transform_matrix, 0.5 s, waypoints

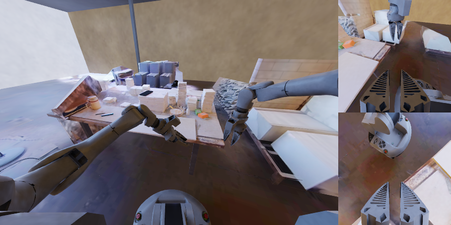R 388 -380 87, 0 0 -100, 82 57 0, 40. L 354 -82 116, 10 -72 -68, -99 -14 0, 38. Base. Camera -117 25 610, 86 0 -51, 0 -100 0
right matrix: -0.567 0.824 0.003 0.388 0.824 0.567 0.003 -0.380 0.001 0.005 -1.000 0.087; gripper: 0.040
left matrix: 0.095 -0.990 0.102 0.354 -0.678 -0.140 -0.722 -0.082 0.729 -0.001 -0.684 0.116; gripper: 0.038
base: 0.000 0.000 0.000

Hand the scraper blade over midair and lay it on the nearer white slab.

right matrix: -0.571 0.821 0.007 0.388 0.821 0.571 0.004 -0.379 0.000 0.008 -1.000 0.087
left matrix: 0.100 -0.990 0.102 0.354 -0.676 -0.143 -0.723 -0.082 0.730 0.003 -0.684 0.117; gripper: 0.039
base: 0.024 -0.010 0.044
